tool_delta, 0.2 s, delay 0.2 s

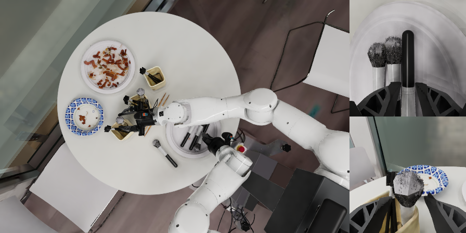R -235 980 39, -95 30 -10, -7 11 99, 41. L 142 1091 -20, -39 79 47, 73 58 -37, 17. Camera 1112, 0 100 6, 100 0 0

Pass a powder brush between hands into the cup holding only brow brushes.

R498497495500500500501 L501484484500500500483
